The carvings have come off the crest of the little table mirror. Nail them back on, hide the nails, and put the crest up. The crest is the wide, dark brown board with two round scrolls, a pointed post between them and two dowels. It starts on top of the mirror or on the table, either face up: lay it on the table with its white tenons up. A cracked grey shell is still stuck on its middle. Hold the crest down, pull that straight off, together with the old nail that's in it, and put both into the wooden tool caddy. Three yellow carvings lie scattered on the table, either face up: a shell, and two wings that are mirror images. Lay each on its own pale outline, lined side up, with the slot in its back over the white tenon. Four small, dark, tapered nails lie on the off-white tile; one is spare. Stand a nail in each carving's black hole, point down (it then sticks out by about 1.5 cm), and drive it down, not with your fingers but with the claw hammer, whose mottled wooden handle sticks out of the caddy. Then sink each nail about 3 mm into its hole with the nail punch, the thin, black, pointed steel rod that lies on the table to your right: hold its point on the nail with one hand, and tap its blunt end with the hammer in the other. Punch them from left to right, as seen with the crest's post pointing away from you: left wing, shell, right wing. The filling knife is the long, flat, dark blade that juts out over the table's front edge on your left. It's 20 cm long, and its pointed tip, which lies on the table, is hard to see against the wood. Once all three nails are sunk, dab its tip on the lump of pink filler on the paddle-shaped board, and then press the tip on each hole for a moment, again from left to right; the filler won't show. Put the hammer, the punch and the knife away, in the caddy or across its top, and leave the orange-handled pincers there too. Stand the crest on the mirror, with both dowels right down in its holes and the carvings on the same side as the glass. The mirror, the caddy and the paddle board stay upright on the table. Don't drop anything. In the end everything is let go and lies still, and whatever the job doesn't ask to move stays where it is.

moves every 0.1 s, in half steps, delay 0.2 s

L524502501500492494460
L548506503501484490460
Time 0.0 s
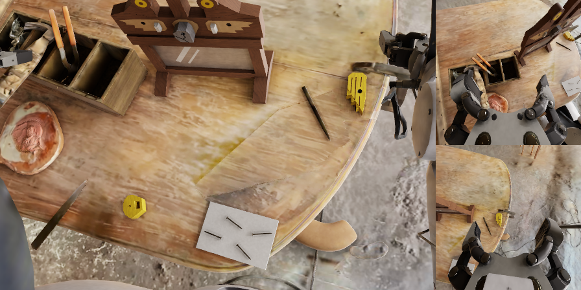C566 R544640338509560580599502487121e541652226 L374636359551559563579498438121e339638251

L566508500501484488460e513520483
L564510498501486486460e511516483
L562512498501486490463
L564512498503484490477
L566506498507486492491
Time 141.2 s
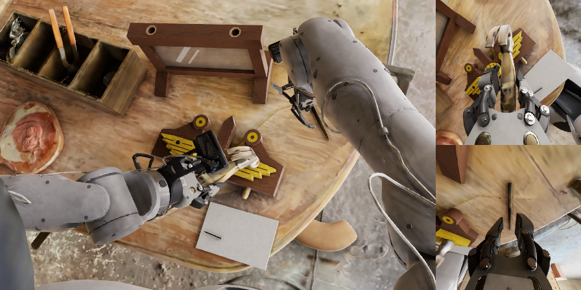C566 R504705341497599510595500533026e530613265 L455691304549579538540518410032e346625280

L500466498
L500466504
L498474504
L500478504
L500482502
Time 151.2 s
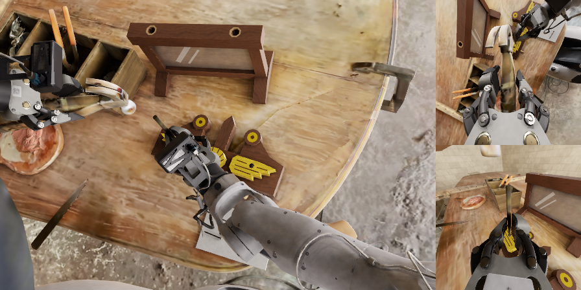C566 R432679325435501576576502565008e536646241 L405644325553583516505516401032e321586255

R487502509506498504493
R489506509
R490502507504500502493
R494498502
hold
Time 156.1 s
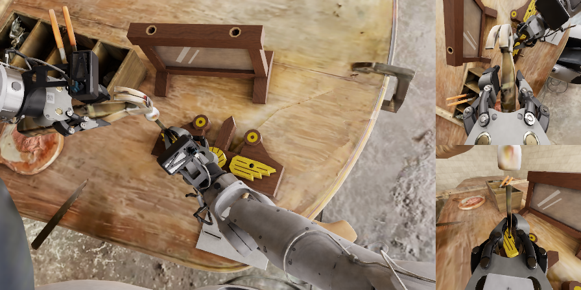C566 R429684327435496576576501565008e529649241 L413649325550585516505516401032e324592263

L498572494
L500544494
L500514496
L500484498
L500468498
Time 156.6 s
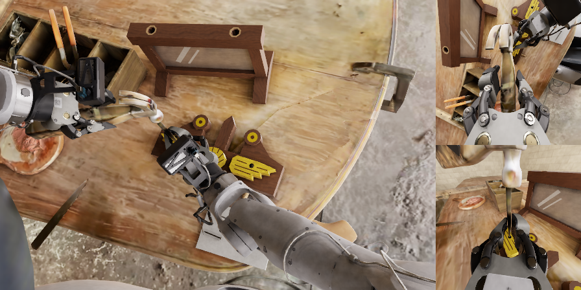C566 R429684327435496576576501565008e529649241 L413657325550585517505517402032e324592263

L500460502
L500466502
L500474502
L500478500
L498482500
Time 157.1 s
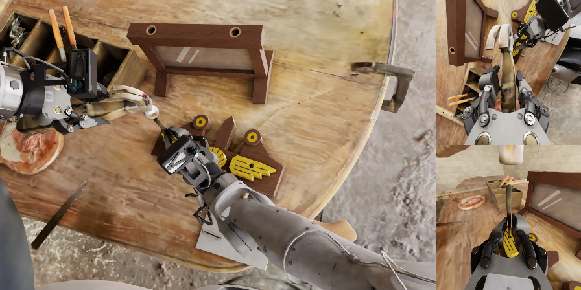C566 R429684327435496576576501565008e529649241 L413651325550585516505516401032e324592263

L498484500
L500484500
L500484500
L500486500
L500492502
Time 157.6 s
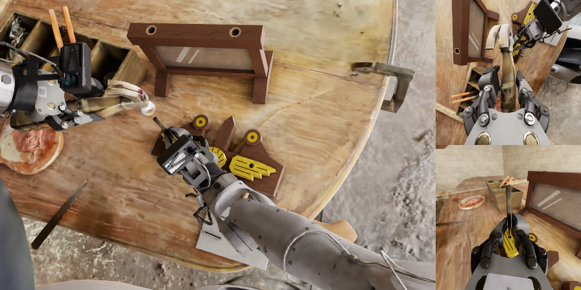C566 R429684327435496576576501565008e529649241 L413647325550585516505516401032e324591262

hold
hold
hold
R500488500 L500496500
R500474500 L500492500
R502468500 L500494500
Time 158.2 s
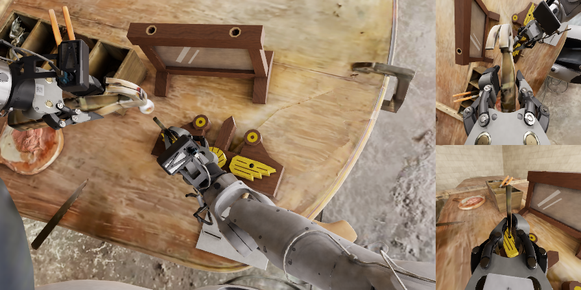C566 R429684327435496576576501566008e530649241 L413646325550585517505516401032e324591262

R502462504
R520472497 L517500491
R541480489 L537500484500500504490
R555486487 L553500477
R553486485 L555498477500502502490
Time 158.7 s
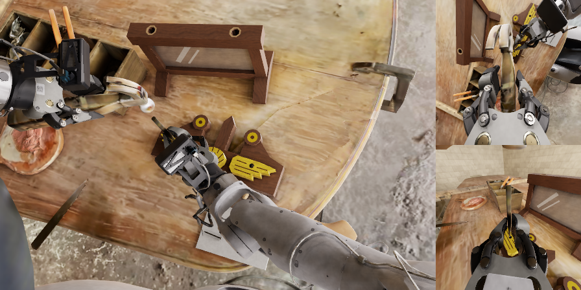C566 R433681325434497575575502566008e535647240 L416645324548586517506517402032e325592264

R532484492 L531498486
R528486492 L529498486500502502490
R529482490 L527500488
R534486492502500500493 L533500484498502502490
R520484497 L517500491
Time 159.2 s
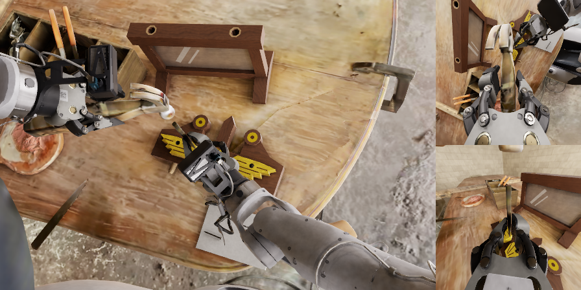C566 R442681321434498575575502566008e542646236 L425645320547587517505517402032e328595270

R514486499e511500487 L516500493
R512488497e509502485 L516502493
R516492499 L517502491
R512490499 L514502493
R512486501 L514502493
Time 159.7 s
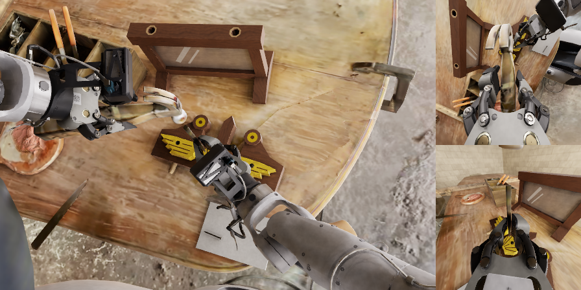C566 R446682319434499575575501566008e546645233 L430645318546587516505516401032e331597274

R510486499 L514502493
R510486499 L512502493500500502490
R506486500 L506502496
R502486502 L504502498
R498484502
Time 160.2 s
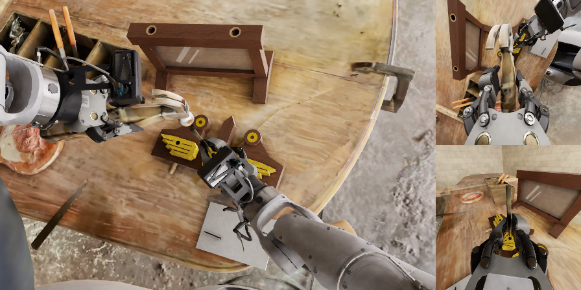C566 R449682319434499576576501566008e547645232 L432645317545588516505516401032e332599276

R498484502
R498484504
R498486504
R500488504
R500490502
R500494502
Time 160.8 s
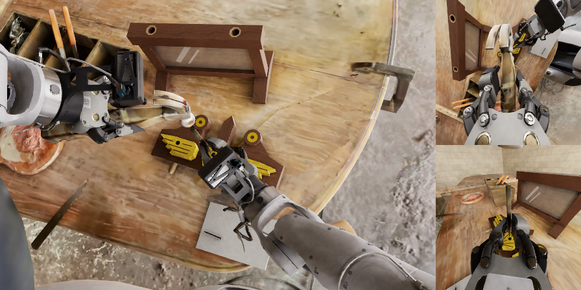C566 R449681319434498575575501566008e548644232 L433645317545588516505516401032e332599277

hold
hold
hold
R502506500 L500506500
R504510500 L500510500
R504512498 L502514498
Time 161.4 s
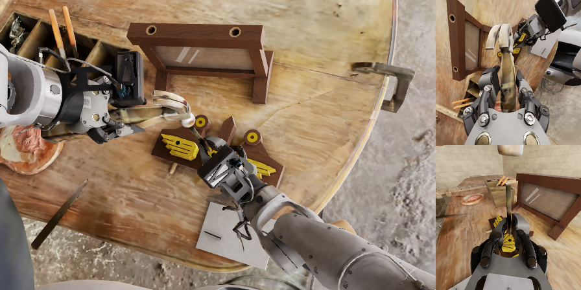C566 R449680319434497575575501566008e548644232 L433645317545588517505516401032e332599277

R502512496 L502514498
R498512496 L502510498
R496512496 L502504498
R496508496
R496504496
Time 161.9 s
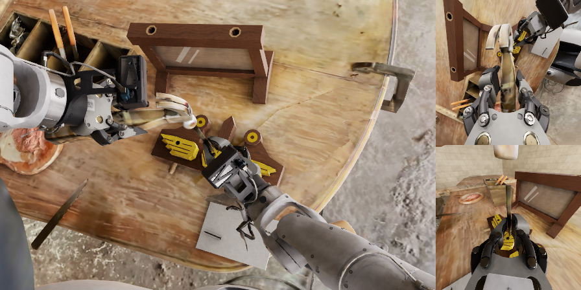C566 R450682319435497576576501565008e547645231 L433648317545588517505516401032e332599277

R496504496
R496504496
R498504496
R498502496
R498502498
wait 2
R498502496
R496502494
R496502496
R498502496
R498502496
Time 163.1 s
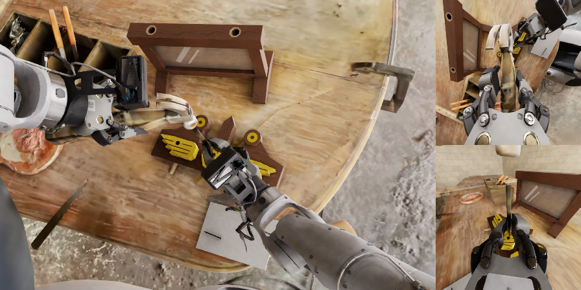C566 R449683319435496576576501565008e547645231 L433648317545588516505516401032e332600276

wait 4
L500530500
L500560500
L496560494
R500502500 L496528496
R500504500 L498508498
R500504500 L496476498
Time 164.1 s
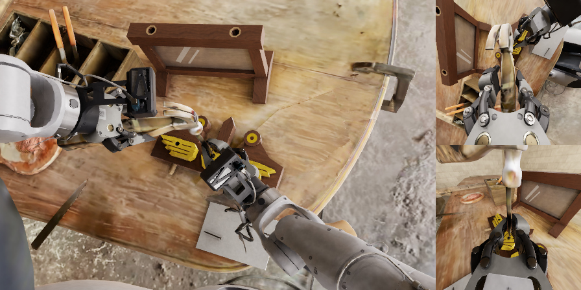C566 R449683319435497575576501566008e547645231 L433656317546587517505516401032e332601276

L496446498
L500444506
L500500508
L498552502
L496562496
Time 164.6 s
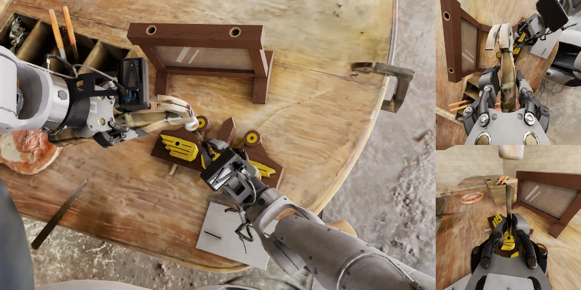C566 R449683318435496575576501566008e547645231 L433649317546587517505517402032e332600276

R500506500 L498534496
R500508500 L498510498
R500508500 L496476498
R500506500 L496446498
R500506500 L500438504
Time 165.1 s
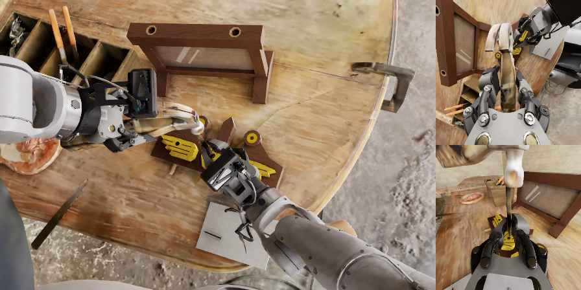C566 R449683318434496575575501566008e547645231 L433656316545588515505515401032e332602276

R500506500 L500494506e500510498
R500506500 L498550502
R502506500 L498568494
R502508500 L498538496
R500510500 L498512498
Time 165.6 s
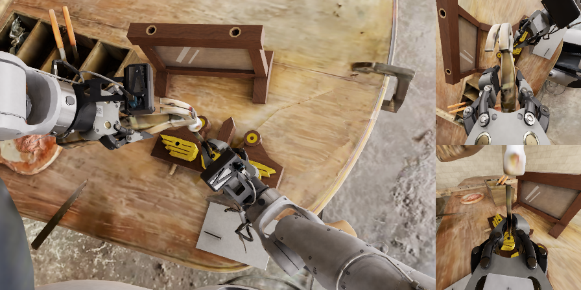C566 R449683318434496575575501566008e547645231 L433655317546587517505517402032e332602276

R500510500 L496476498
R500510500 L496444498
R502510500 L500432504
R502510500 L500490506
R502510500 L498548504
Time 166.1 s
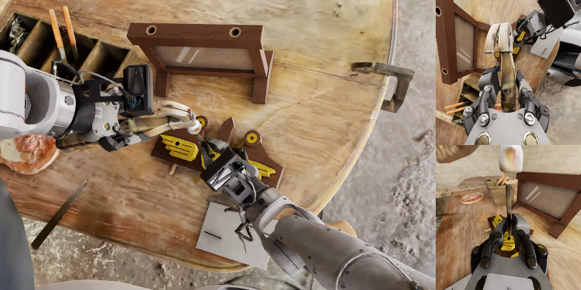C566 R449683319434495575575501566008e546646231 L433651316545588515505515401032e333602276

R502510500 L496570496
R502510500 L496540496
R502510500 L498512498
R502510500 L498484498
R502510500 L498468498
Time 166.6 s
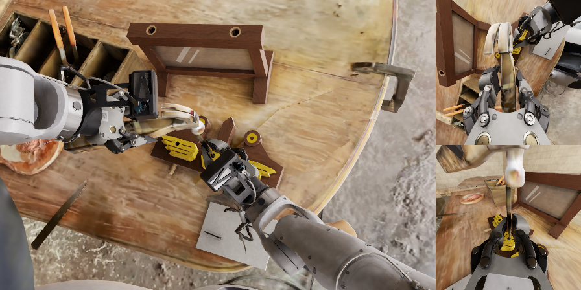C566 R449683319434495575575501566008e546646231 L433658317546587517505516401032e332603276

R502510500 L500460504
R502510500 L498466504
R502510500 L498472502
R502510500 L498478502
R502510500 L498482502
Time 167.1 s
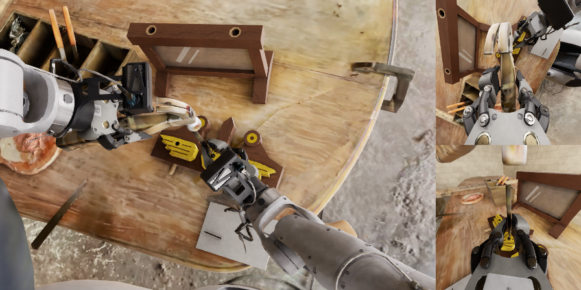C566 R449683319434495575575501566008e546646232 L433651316545588516505515401032e333602276

R502510500 L498482502
R502510500 L498482502
R502510500 L498482502
R502510500 L498486502
R502510500 L498492502
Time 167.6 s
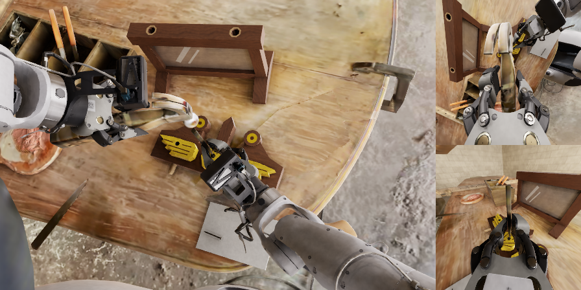C566 R449683319434495575575501566008e546646232 L433647317545588516505515401032e333601277

R502510500 L498496502
R502510500
R502510500
R502510500
R502510500
R502510500
R502510500
R502510500
R502510500
R502510500
R502510500
R502510500
R502504500 L498506498498500508490
R502498500 L496510496495498516490
R502494500 L500512496493498518490
R504492502 L502508498497498514490
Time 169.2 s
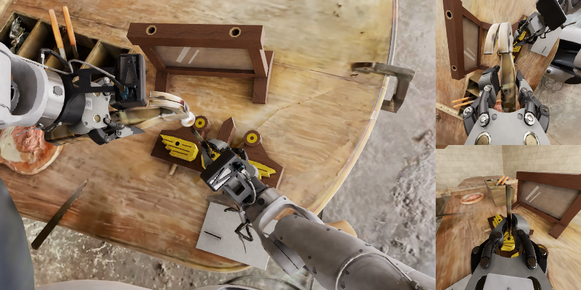C566 R449683318434496575575501566008e546645231 L432647316540591515505515401032e334601278

R502492500 L504504500
R502492500 Le500480504
R502492500 Le496478500
R502492502
R502494504
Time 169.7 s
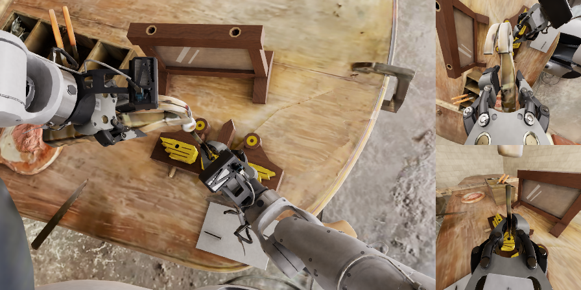C566 R449683317434497575575501566008e547645231 L432648316534593514504514401032e338601282

R502494504
R502494504
R502494504
R502494504
R502494504
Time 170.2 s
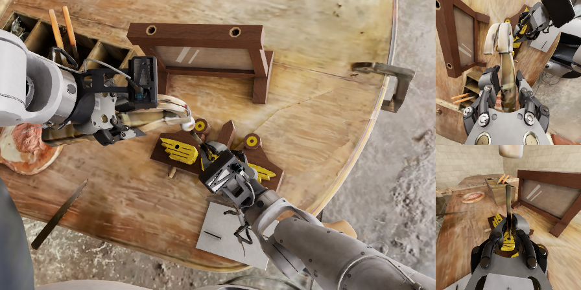C566 R449683317434497575575501566008e547645231 L432648316534593514504514401032e337600282

R502494504
R502496504
hold
hold
hold
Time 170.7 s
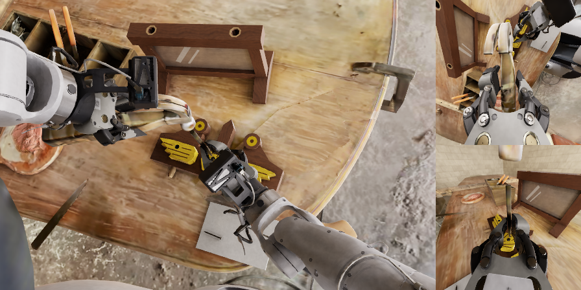C566 R449682318434497575575501566008e547645231 L432648316534593515505514401032e337599282

R500500498 L498500494500502496490
R500502496 L495500488500502492490
R500502494 L493502486500500494490
R500504492 L496500492
R497506490
R498506492
R498504494 Le500490500
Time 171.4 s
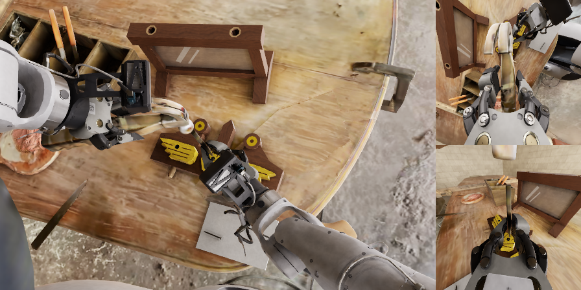C566 R449682317435497576576501565008e548645231 L431648315537592514505513401032e334598279

R498502496 Le500490500
R498502496
R498504496
R498504496
hold
